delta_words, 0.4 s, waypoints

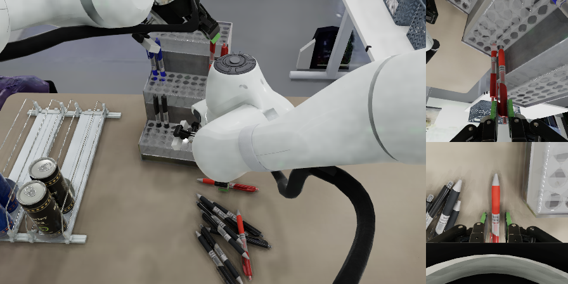R 43 705 480, -1 100 0, 17 0 99, 25. L 9 442 671, 48 81 32, -58 3 81, 15. Camera 719, 2 76 65, 100 -2 0

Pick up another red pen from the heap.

R down 1 tipaway 0 close 25 L down 9 tipaway 0 close 15
